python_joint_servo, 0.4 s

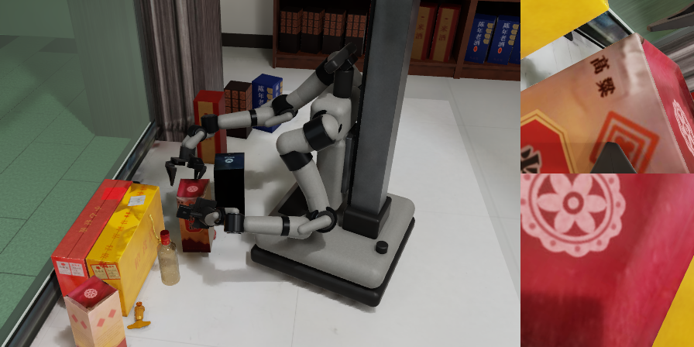R joints -36 -14 -40 -60 -47 -17 -75, 523 222 285, -9 45 -89, 55 77 33, 90. L joints 34 10 44 -129 70 60 -24, 435 300 270, 90 -40 -18, -6 -52 85, 0. Torso joints 44. Base. Camera -449 1442 1379, 39 -73 -56, -88 -47 0
right.servo_j([-0.636, -0.239, -0.703, -1.040, -0.821, -0.296, -1.307])
right.gripper.move(0.090)
left.servo_j([0.602, 0.168, 0.773, -2.245, 1.228, 1.054, -0.413])
left.gripper.move(0.000)
torso.move(0.044)
base.move(0.000, 0.000, 0.000)

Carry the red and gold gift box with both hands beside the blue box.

right.servo_j([-0.631, -0.262, -0.706, -1.053, -0.811, -0.306, -1.296])
left.servo_j([0.601, 0.175, 0.754, -2.250, 1.236, 1.063, -0.435])
base.move(-0.009, 0.018, -0.027)
